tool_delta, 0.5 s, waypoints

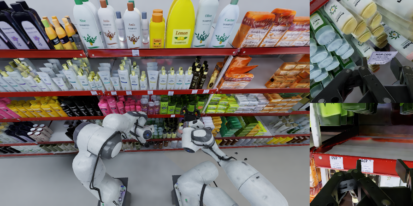R 275 695 587, 23 0 97, -97 0 23, 60. L -125 1046 608, -23 76 61, -80 -51 33, 43. Camera 1276, 1 75 66, 100 -1 0

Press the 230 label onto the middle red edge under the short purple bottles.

R500500500500500500501 L468487461506484591485
